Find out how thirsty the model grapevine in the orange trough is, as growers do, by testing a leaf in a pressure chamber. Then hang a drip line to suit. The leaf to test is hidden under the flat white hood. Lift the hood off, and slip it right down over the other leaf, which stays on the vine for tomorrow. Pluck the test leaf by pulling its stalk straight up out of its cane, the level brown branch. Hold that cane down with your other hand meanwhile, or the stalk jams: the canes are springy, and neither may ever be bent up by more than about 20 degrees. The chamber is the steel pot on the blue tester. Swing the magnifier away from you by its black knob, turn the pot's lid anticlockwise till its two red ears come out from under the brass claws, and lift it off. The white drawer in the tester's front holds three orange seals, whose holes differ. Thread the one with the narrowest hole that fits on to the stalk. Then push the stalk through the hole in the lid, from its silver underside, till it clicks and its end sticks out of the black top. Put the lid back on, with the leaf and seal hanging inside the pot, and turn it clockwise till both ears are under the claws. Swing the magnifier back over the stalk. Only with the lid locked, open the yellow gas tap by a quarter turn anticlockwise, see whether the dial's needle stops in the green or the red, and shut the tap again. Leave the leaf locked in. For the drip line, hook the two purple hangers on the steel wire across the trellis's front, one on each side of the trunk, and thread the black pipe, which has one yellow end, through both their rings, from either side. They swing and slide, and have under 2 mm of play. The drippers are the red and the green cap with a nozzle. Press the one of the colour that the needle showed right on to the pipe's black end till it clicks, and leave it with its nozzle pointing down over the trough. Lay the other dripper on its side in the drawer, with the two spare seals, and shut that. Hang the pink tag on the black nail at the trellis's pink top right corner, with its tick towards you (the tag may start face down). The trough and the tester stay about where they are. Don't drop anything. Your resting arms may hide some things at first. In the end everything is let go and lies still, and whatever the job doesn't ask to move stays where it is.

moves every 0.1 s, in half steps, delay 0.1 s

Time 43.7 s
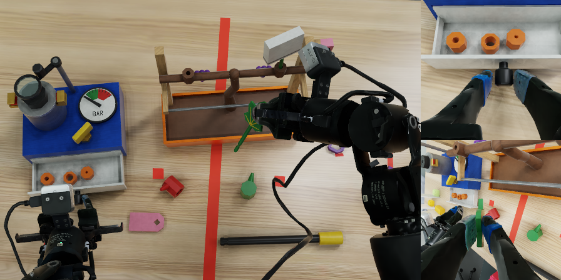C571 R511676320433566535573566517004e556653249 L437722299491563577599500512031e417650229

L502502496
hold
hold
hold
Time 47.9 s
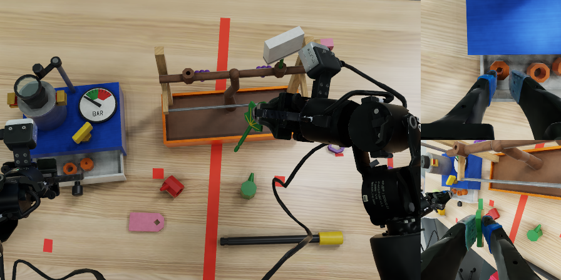C571 R511676320433566535573566517004e556653249 L423721311496589546599499511007e412646243

L499512482492500500500
L497512484492500500500
L497512484494498500500
L499512484494498500500
L499512484494498500500
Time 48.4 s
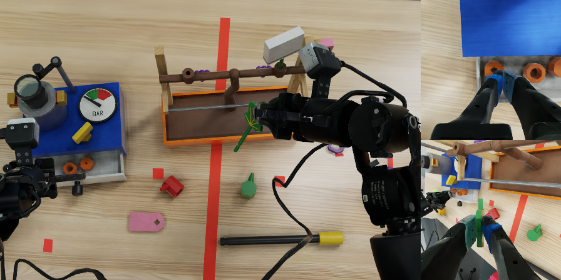C571 R511676320433566535573566517004e556653249 L423721311496589546599499510000e412646243

L499512484494498500500
L497512484494500500500
L499512484494500500500
L499512484494498500500
L497512484494498500500
L499512484494498500500
L499512484494500500500
L497512484494498500500
L499512484494498500500
L499512484494500500500
L497512484494498500500
L497508476494498500500
L497506470492498500500
L500504468492498500500
L501502472
L499496486
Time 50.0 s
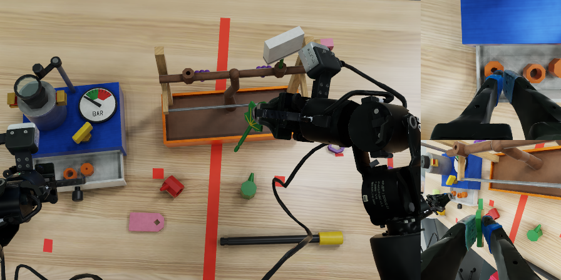C571 R511676320433566535573566517004e556653249 L424721308496589545599499511000e411645242

L496488502498502498500
L488490507
L482496507
L490504500
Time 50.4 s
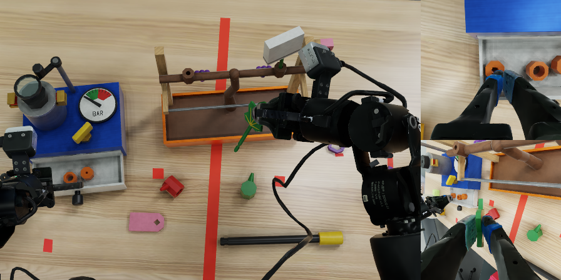C571 R511676320433566535573566517004e556653249 L423721306497591542599498510000e410644241

L496510494
L512506497
L518502501
L518500501
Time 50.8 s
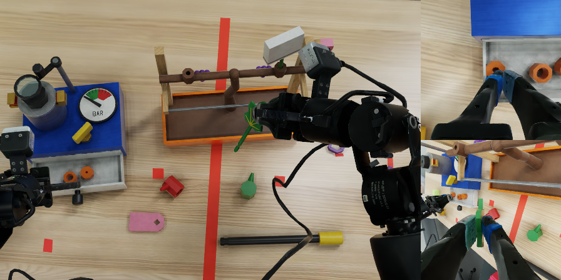C571 R511676320433566535573566517004e556653249 L422721307496590544599499511000e411644241

L526500503
L528500503
L532502502
L526502501
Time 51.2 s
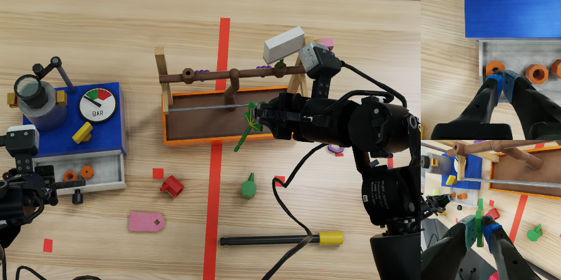C571 R511676320433566535573566517004e556653249 L424721307493590544599501513000e411645241

L524500501
L526500499
L530500501
L528500501
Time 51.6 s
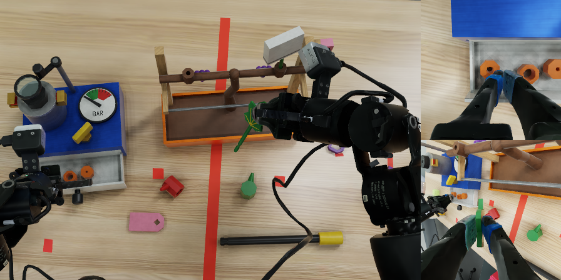C571 R511676320433566535573566517004e556653249 L426721307494590544599501512000e412646242

L520500501
L508498504
L506498504
L506498504
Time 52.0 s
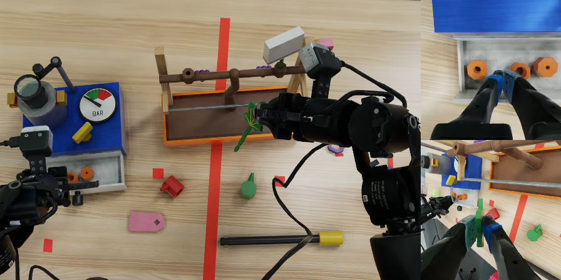C571 R511676320433566535573566517004e556653249 L429721307495590543599500511000e413647242

L506498504
L506498504
L506498502
L504498500
L504498502
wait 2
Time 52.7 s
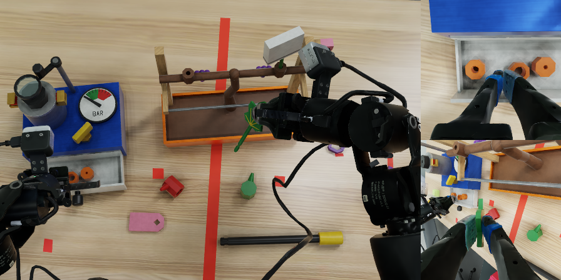C571 R511676320433566535573566517004e556653249 L429721307495590543599500511000e413647242

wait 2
L492494498
L484490497498500500500
L474492499498498500528
L460496502500498502528
L458498502502498504518
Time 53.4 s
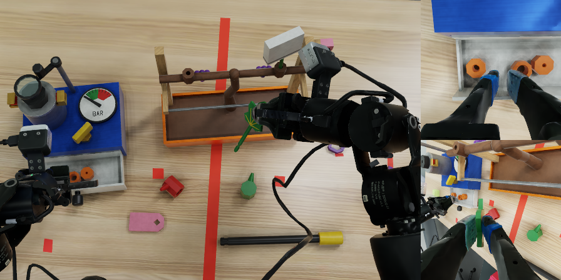C571 R511676320433566535573566517004e556653249 L428720306498591542599498511017e412646242

L456498498
L476502501
L490506504502500502500
L494506504
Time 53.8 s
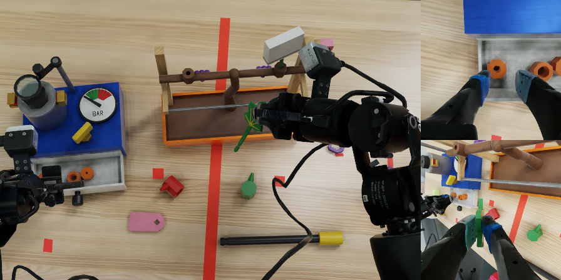C571 R511676320433566535573566517004e556653249 L423721306496591542599499511027e411645241

L494506502
L502506502
L508504502
L514504501
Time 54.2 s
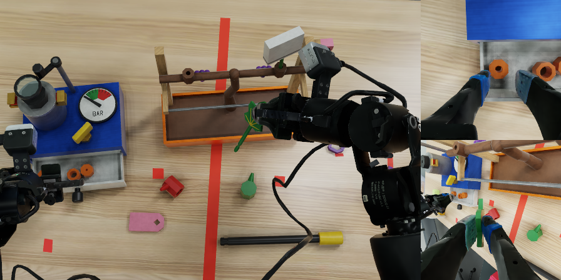C571 R511676320433566535573566517004e556653249 L423721307495590543599500511027e411645242

L520504501
L522504499
L510504498
L496502498
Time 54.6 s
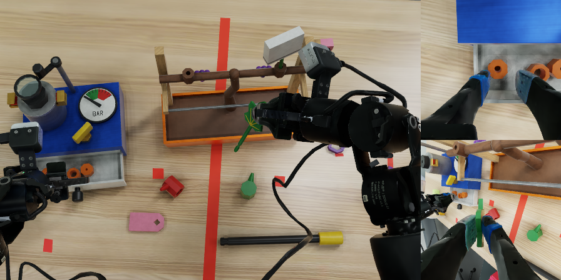C571 R511676320433566535573566517004e556653249 L425721308494590543599501512028e412646242

L490502498
L490500498
L490500498
L492502498
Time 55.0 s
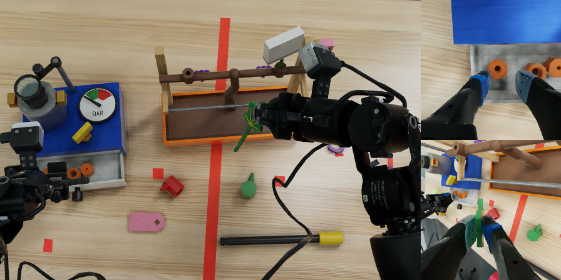C571 R511676320433566535573566517004e556653249 L425721308496590543599499511028e412646242

L492502498
L490500498
L492502498
L496502498
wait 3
L510502496500500500507
L520504491500500500506
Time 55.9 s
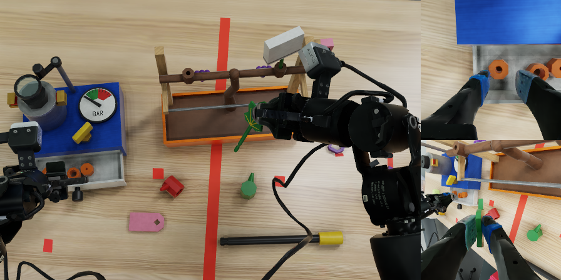C571 R511676320433566535573566517004e556653249 L424721308496590543599499511029e412646242

L522502493
L526500497
L514492501
L504484504
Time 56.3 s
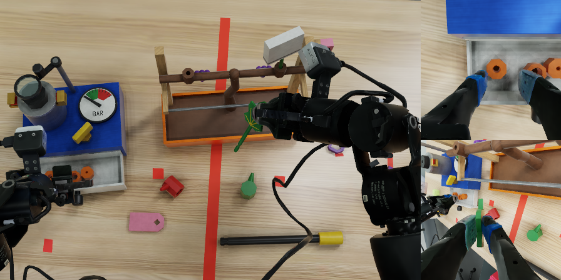C571 R511676320433566535573566517004e556653249 L426722307495590542599500512033e412646242

L494486502500500500494
L490492502502500500494
L488496505
L492496502
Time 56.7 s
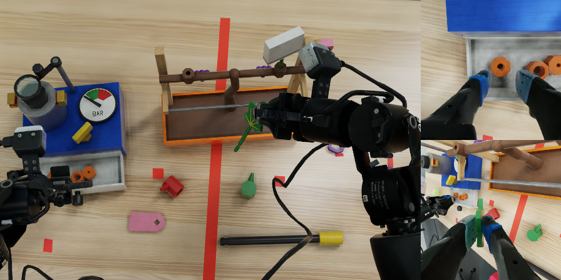C571 R511676320433566535573566517004e556653249 L426721306496591542599499512028e412646242

L494496504
L498496504
L500496504
L500496506
L500496504
L500496504
L500498504
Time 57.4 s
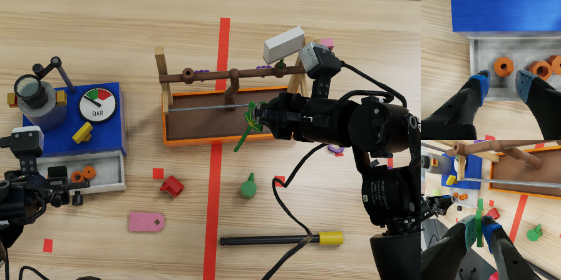C571 R511676320433566535573566517004e556653249 L425721306496591542599499512028e411645241

hold
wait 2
L506500504500486500500
L508502506500472500500
L512506509500478498500
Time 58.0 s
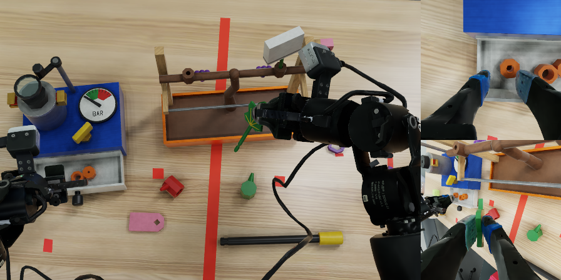C571 R511676320433566535573566517004e556653249 L424721306491590542598501519028e412646242

L511510511500492496500
L502516508
L498520504
L500516498498498500472
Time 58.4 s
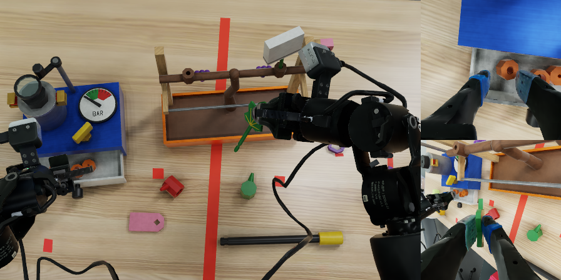C571 R511676320433566535573566517004e556653249 L425721311490589545597499525028e415648243

L501514488496498500472e510510494
L495516478492498500486
L501522472488498499495
L505516480492500498500
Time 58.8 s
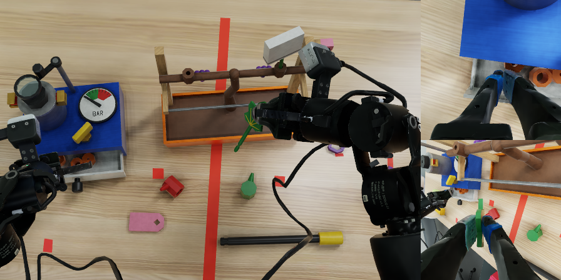C571 R511676320433566535573566517004e556653249 L425721312489588545597499525000e416649243

L504508490
L502504494
R481514485484502505498 L501478488496498500500
R464528470470506509498 L501454482
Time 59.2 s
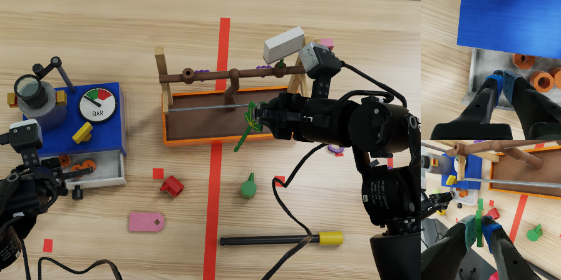C571 R510677319433566534573566516004e555654249 L425722309490590543597499526000e415649242

R454534462464506510498 L505440488504502498500
R454536460462504510498 L506438492508502498500
R456534462465504512498 L523454485519506489500
R456536460465506512498 L537468480531508480500e498494428
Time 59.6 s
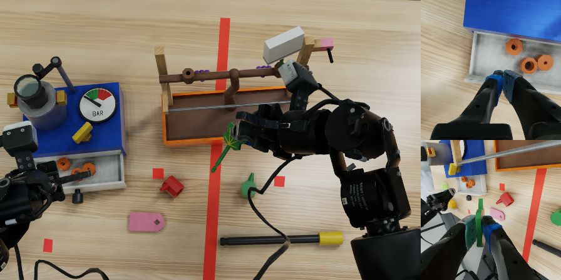C571 R502683313429568521569573496004e551656249 L428713305492589545597495526000e411645237

R456536460465506512498 L538480466531508478500e506496420
R454534460465504512498 L536478468533506478500
R456536460462504510498 L532478468533506478500
R456536460462504510498 L532478468533506478500
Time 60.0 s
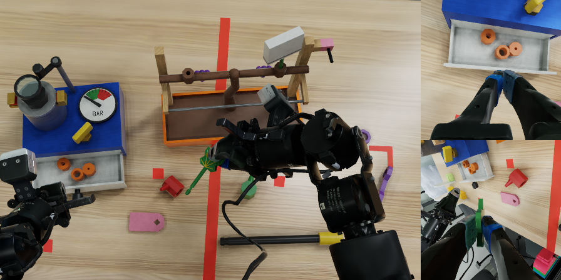C571 R493689306425565508562575475004e546658249 L435708300508577564596476517000e411643224

R456534460464506510498 L532480466531506478500
R458534460463506512498 L532482466531506478500
R458536462463506512498 L531482468531506480500
R458536464464506510498 L528484467529506481500
